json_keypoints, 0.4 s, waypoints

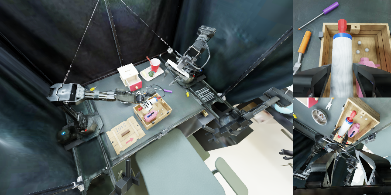R -118 -109 310, 9 51 -85, -80 -47 -37, 45. L -103 8 124, 6 -55 -83, -99 -10 0, 39. Camera -434 216 837, 45 -26 -85, -50 -87 0
{"right": {"points": [-128.9, -170.9, 412.6, -91.8, -93.9, 322.4, -143.8, -124.5, 298.2]}, "left": {"points": [-110.5, 73.8, 223.9, -133.0, 4.9, 123.7, -73.9, 10.9, 123.9]}}

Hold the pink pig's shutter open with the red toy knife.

{"right": {"points": [-75.7, -210.6, 416.2, -34.6, -137.7, 324.1, -92.7, -161.5, 303.1]}, "left": {"points": [-110.3, 74.2, 222.5, -113.2, 7.5, 122.2, -93.3, 9.5, 122.3]}}
